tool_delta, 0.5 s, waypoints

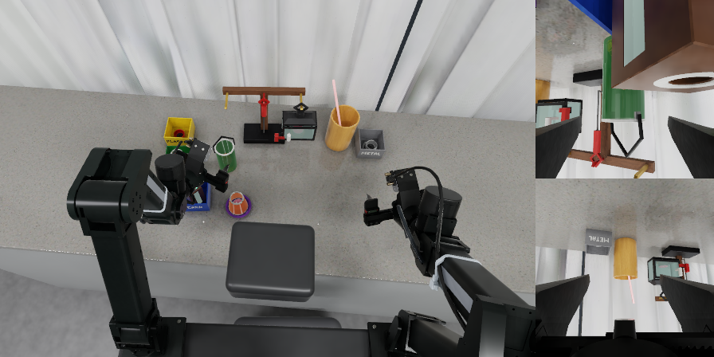R 280 736 326, -15 64 75, -98 0 -20, 83. L -146 815 461, 40 49 77, -89 0 46, 83. Camera 920, 0 89 45, 100 0 0

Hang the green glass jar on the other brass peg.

R500500500500500500501 L500497562496500498501
